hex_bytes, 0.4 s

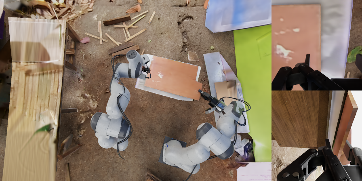R 453 1422 125, -72 18 67, -13 -98 12, 28. L -19 1368 287, 20 97 -13, -93 22 28, 80. Camera 1794, -6 99 9, 100 6 0

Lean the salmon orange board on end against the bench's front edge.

82C7F78758018607F1AF7800800800800800800158
